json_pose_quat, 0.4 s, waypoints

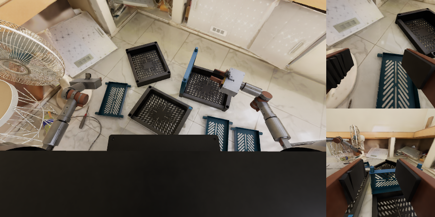R 608 -286 324, 47 88 -1, 88 -47 0, 43. L 661 465 199, 74 1 -67, 1 -100 -1, 72. Base. Head 0 68. Camera 154 -1 941, 37 1 -93, 0 -100 0
{"right": {"position": [0.608, -0.286, 0.324], "rotation": [0.360, -0.610, -0.365, -0.605], "gripper": 0.043}, "left": {"position": [0.661, 0.465, 0.199], "rotation": [0.007, -0.913, -0.001, -0.408], "gripper": 0.072}, "base": [0.000, 0.000, 0.000], "head": [0.000, 1.188]}

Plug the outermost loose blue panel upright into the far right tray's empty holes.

{"right": {"position": [0.558, -0.363, 0.242], "rotation": [0.291, -0.675, -0.433, -0.522], "gripper": 0.044}, "left": {"rotation": [0.007, -0.913, 0.000, -0.408]}, "base": [0.000, 0.000, 0.003], "head": [0.000, 1.186]}
